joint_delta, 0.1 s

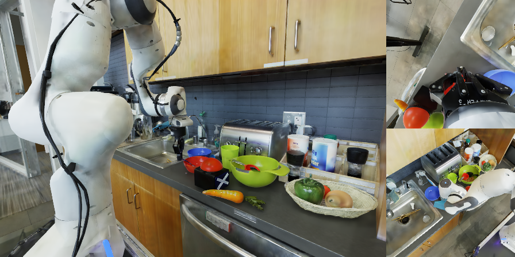R joints 28 17 -4 -131 1 148 82, 492 214 63, 1 0 -100, 86 51 1, 13. Camera -118 -438 382, 73 66 -19, 67 -74 -4

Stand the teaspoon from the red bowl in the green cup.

R500444495495499453511487
